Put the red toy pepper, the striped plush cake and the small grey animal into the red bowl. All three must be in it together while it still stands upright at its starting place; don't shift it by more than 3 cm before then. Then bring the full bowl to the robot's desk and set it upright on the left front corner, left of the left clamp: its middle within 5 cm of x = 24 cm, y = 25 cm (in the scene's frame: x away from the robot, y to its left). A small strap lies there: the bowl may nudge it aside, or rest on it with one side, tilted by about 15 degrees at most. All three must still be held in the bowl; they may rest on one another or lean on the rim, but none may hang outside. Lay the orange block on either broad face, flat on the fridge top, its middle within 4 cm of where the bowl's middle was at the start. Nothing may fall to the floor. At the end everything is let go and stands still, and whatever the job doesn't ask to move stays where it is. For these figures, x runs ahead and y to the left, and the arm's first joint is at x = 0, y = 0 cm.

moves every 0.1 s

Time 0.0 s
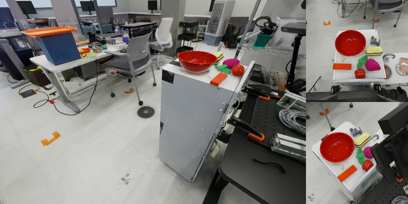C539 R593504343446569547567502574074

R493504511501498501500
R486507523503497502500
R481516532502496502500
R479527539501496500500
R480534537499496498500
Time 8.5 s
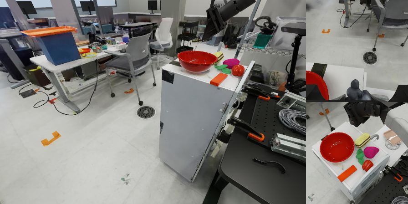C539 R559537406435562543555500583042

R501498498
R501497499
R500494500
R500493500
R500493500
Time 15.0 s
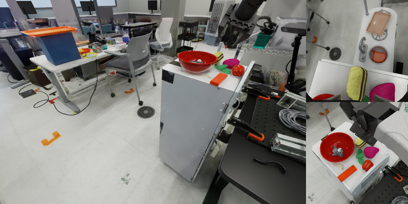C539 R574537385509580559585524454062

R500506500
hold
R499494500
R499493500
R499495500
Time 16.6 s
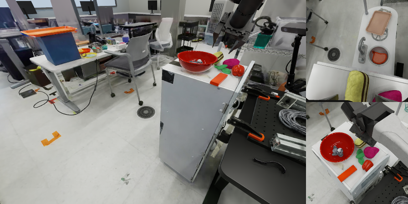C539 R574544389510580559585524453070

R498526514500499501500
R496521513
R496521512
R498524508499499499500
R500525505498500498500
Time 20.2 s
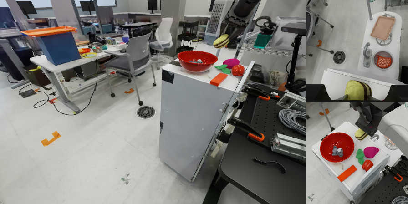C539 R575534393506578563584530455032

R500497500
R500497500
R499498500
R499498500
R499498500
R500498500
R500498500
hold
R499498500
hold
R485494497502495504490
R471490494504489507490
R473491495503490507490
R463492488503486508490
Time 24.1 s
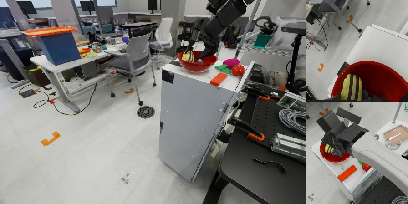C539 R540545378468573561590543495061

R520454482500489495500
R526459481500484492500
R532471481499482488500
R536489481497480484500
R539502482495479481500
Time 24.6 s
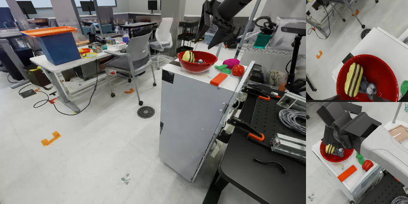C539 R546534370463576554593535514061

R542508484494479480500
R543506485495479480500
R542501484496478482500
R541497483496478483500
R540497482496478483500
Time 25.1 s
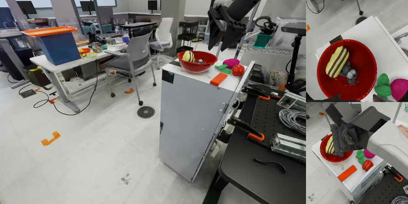C539 R558536365468585542591516537061

R541499482496478482500
R541501483496478481500
R541500484496479482500
R533498488497485487500
R531496489497486488505
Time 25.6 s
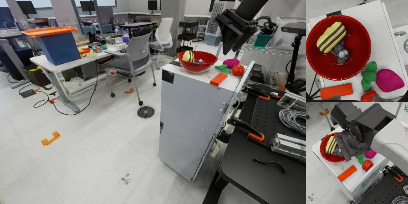C539 R569537360475592532581502558062

R530497490497487489505
R529499490497488488500
R527500491497490489500
R525500492497491490500
R523500493497493491500
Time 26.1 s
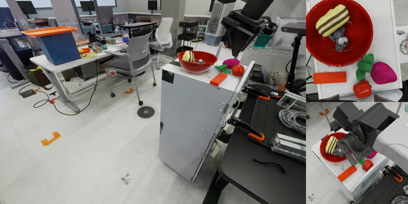C539 R575537357481594527572495570066

R522500493497494492500
R519499494497495494500
R519499494497496494500
R518499495498496494500
R516498496498498495500
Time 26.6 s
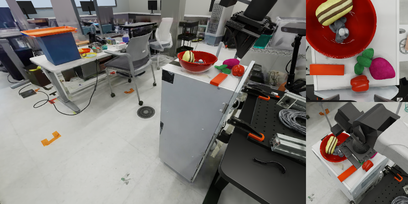C539 R578538355484596524566492575066

R514498497498499496500
R511497498498500497500
R510497499
R510497499
R509497500
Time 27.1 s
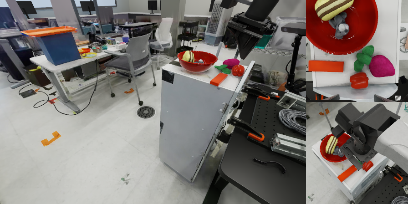C539 R580538355486596522565492576066

R507497500
R505497500
R501497500
R499497500
R499496501
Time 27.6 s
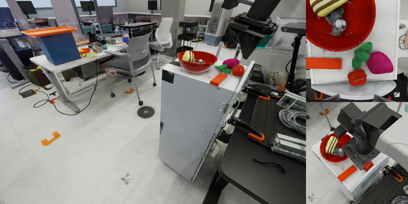C539 R582538354488597521565492575066

R499497501
hold
hold
hold
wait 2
R496508505502500502500
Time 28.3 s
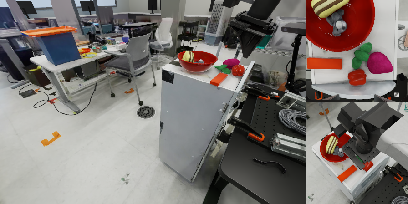C539 R581537355487597522565492575066

R492515509503501504500
R493526509502501503500
R495534509
R495536508500501501500
R495534507
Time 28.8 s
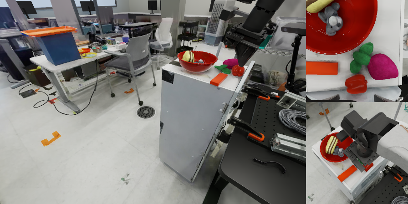C539 R582546356487597522566492575066

R494527507501500501500
R495525506
R497521504
R499521503500500500500
R499515502
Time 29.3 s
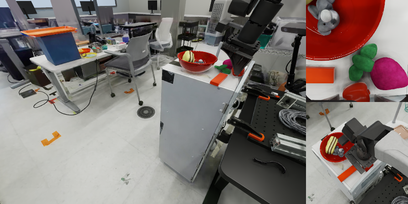C539 R582554356488597522566492575066

R498509502
R498507502
R499507501
R500508500
R500508500
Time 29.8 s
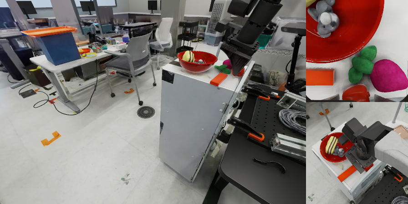C539 R581554357487597523566492575066

R501507500499500499460
R500504500499500499460
R503503498498500498460
R506504495497500497460
R507496494496500495460
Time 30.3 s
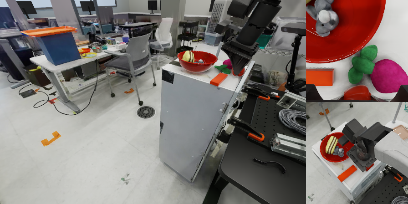C539 R582555357487597522566492575045

R507488493495500494460
R503473497496500496490
R498464501498500498490
R497467502499500499490
R499475501498500498490
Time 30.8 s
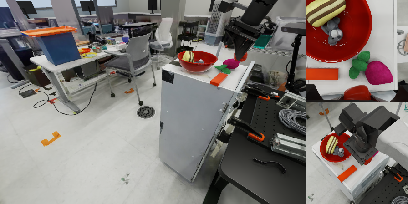C539 R579540359483595526567492574045

R504492496496500496490
R506505494495500494490
R508513493494500493490
R506513494495500494490
R504512496495500495490
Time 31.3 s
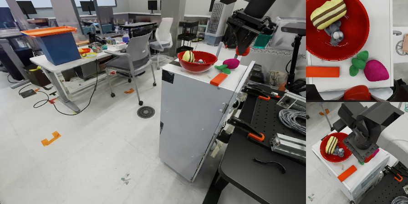C539 R579537359483595526566492574045

R504512497496500495490
R503510497496500496490
R502505498498500498490
hold
R499497501
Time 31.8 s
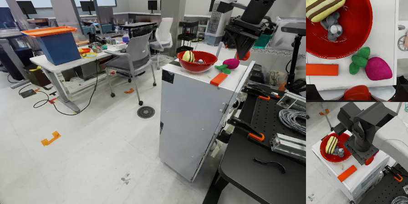C539 R580540358488597521566492575045

R499497501
R499497501
R499497501
R499497501
R499497501
R499497501
R499497501
R499498501
R500498500
hold
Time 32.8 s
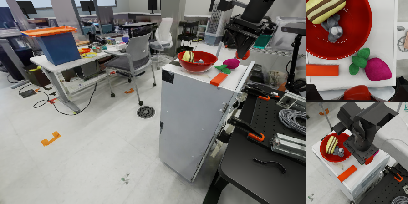C539 R580540358487597522566492575045

hold
R495497502501495502490
R490495505503489504490
R481489510505484507490
R474484515508480510490
R468481519510478513490
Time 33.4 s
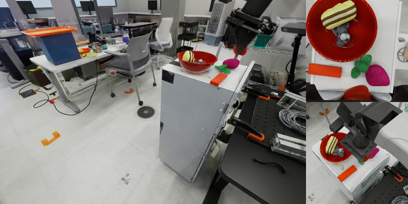C539 R576535361477594524555492583045

R465486520510476513490
R463493520509476512490
R461495522510476512490
R459499525510476512490
R458501526511477513490
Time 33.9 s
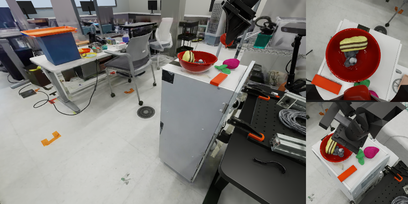C539 R564529367455586525532489594045

R459508527510480512490
R461513526510484511490
R469527520506489507490
R477540513503493503490
R487545507500496499490
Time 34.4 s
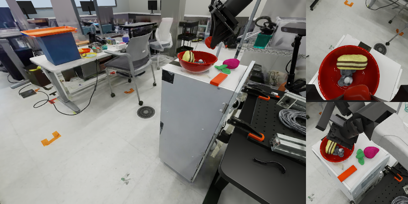C539 R555536374444580523518484597045

R492540503499498499490
R494526502
R495520501501499501490
R496508501
R495496502503500503490
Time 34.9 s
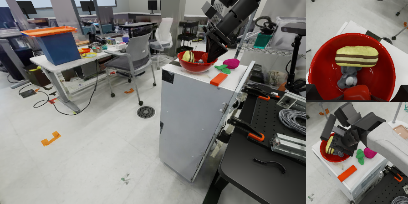C539 R556549373447583520516487598045

R494492502503500504490
R496494501502500503490
R497494500502500502517
R498494499501500502517
R501496497500500501517
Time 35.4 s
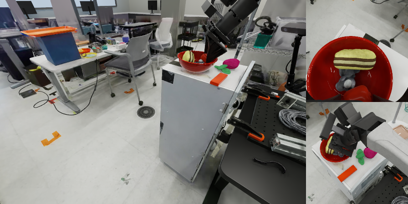C539 R555548374446581521517486598061

R503497494499500499500
R506491493499500498500
R509484491499500496500
R506468489504499496500
R502451489510498497500
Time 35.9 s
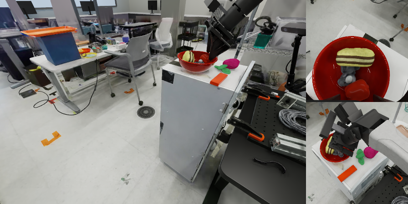C539 R556543373446581523517484597062

R498461478515496492488
R495478464516494487488
R496497457514493483490
R499512461512494481500
R505518474509497482495
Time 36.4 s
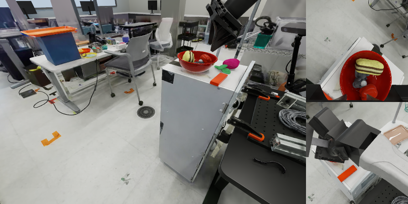C539 R550534359450581531503466594041

R508516483508499484496
R509509489508499487492
R507506490507499489500
R506506490506499490500
R504505488504498492500
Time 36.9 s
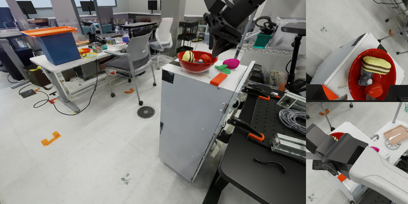C539 R550536355458583537498458591036

R505505490503499493500
R506506491503499493500
R506504491503499493500
R504504489503498493500
R504502491502498494500
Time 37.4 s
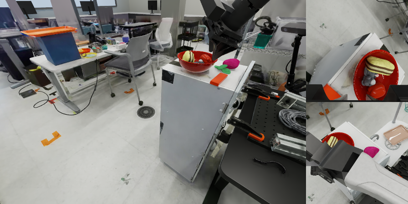C539 R549537352460583539494455589035

R505503493501499495500
R506503496501500495500
R507503498501500496500
R507503497501500496500
R506503497500500496500
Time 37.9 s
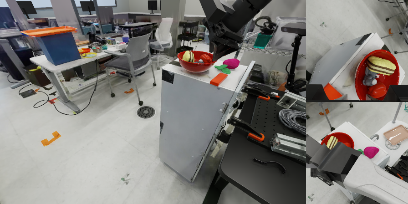C539 R550538351462584539493455589035

R504501497500500497500
R502500498
hold
hold
R498498501
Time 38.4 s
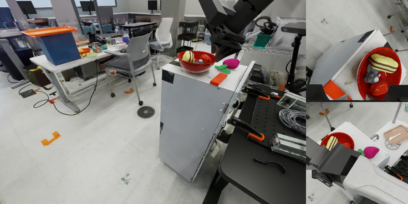C539 R551538351464585539492455589035

R498498501
R498499501
hold
R499501500
R499501500
hold
R499502500
R494509506501500501500
R489517511
R487525514501500502495
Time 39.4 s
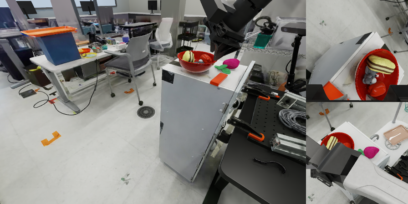C539 R550537351462583540492454588034

R489533516500500500495
R491539514
R493540515
R495538515
R496535514
